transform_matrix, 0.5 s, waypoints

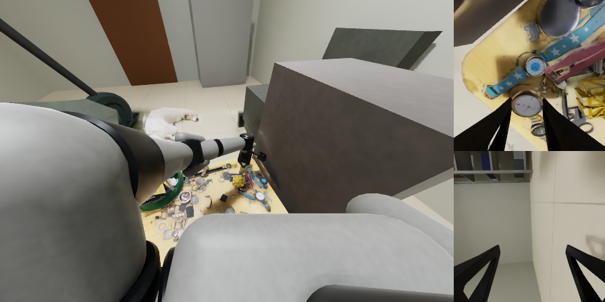R -250 -452 -122, -99 -1 -11, 11 -1 -99, 89. L 536 -47 42, 1 0 -100, -95 30 -1, 40. Base. Camera 64 59 629, 70 -1 -71, 0 -100 1
right matrix: -0.004 0.106 -0.994 -0.250 1.000 -0.008 -0.005 -0.452 -0.008 -0.994 -0.106 -0.122; gripper: 0.089
left matrix: -0.299 -0.954 0.010 0.536 -0.954 0.299 -0.004 -0.047 0.001 -0.011 -1.000 0.042; gripper: 0.040
base: 0.000 0.000 0.000

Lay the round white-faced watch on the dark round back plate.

right matrix: -0.005 0.106 -0.994 -0.250 1.000 -0.008 -0.006 -0.452 -0.008 -0.994 -0.106 -0.122
left matrix: -0.737 -0.676 -0.007 0.502 -0.676 0.737 -0.004 -0.089 0.008 0.001 -1.000 0.075; gripper: 0.033
